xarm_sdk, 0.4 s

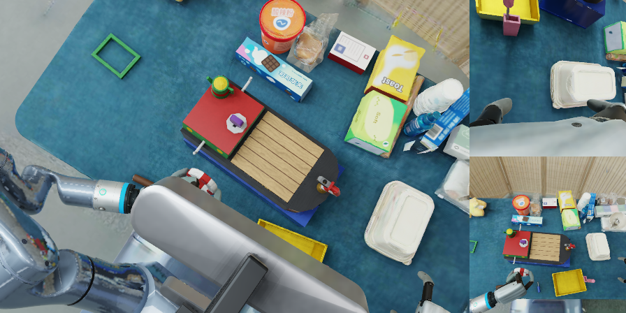R 312 -378 149, 31 46 -83, 91 11 40, 97, tips -21 77 139, -27 160 136, -31 81 85, -49 78 81, -63 79 64. L 248 123 247, 59 -9 -80, 4 -99 14, 69, tips 22 85 133, 36 143 137, 29 80 71, 47 78 67, 63 84 55. Camera 216 14 1083, 14 10 -99, 58 -82 0
right.set_servo_cartesian([312.4, -377.8, 149.5, 154.6, -22.6, 107.4])
right.set_gripper_position(850)
right.move_thumb(-20.9, 76.9, 139.2)
right.move_index(-27.0, 159.8, 135.6)
right.move_middle(-31.0, 81.3, 84.9)
right.move_ring(-49.3, 78.2, 81.1)
right.move_little(-63.0, 79.4, 64.2)
left.set_servo_cartesian([248.1, 122.6, 247.1, 169.9, -35.7, 8.1])
left.set_gripper_position(615)
left.move_thumb(21.5, 85.0, 132.9)
left.move_index(35.5, 142.9, 137.1)
left.move_middle(29.4, 80.2, 71.4)
left.move_ring(47.4, 78.3, 66.7)
left.move_little(62.7, 83.8, 54.8)

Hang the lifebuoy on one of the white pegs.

left.set_servo_cartesian([246.6, 184.8, 207.0, 180.3, -49.4, 4.7])
left.set_gripper_position(209)
left.move_thumb(21.5, 84.8, 133.0)
left.move_index(35.5, 142.8, 137.1)
